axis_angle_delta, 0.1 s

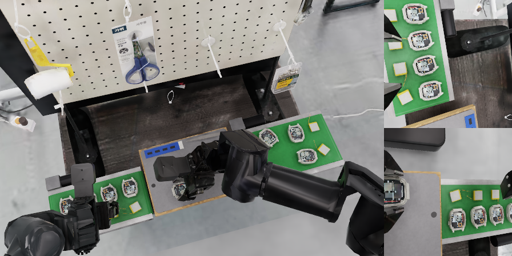R 461 6 158, -2 42 -91, 100 3 -1, 41. L 459 219 171, 42 -6 -91, -14 -99 0, 56. Camera 161 56 1198, 40 -10 -91, -25 -97 0

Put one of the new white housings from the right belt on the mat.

right position: 0.0 -0.1 -0.3; rotation: 0.07 -0.87 0.49 0.1; gripper: 2.0
left position: 0.0 0.0 0.1; rotation: -0.05 -0.76 0.65 0.1; gripper: 5.6
